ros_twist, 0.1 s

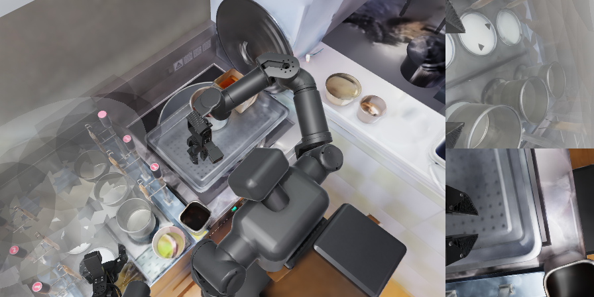R 395 -41 170, 2 6 -100, 18 98 6, 27. L 380 439 155, 77 -29 -57, -39 -92 -5, 108. Camera -102 314 1331, 35 -35 -87, -71 -71 0

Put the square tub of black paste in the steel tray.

right_twist: {linear: {x: -0.354, y: 0.248, z: -0.073}, angular: {x: 0.30, y: 0.11, z: 0.84}}
right_gripper: {position: 0.027}
left_twist: {linear: {x: 0.000, y: 0.000, z: 0.000}, angular: {x: 0.00, y: 0.00, z: 0.00}}
left_gripper: {position: 0.108}
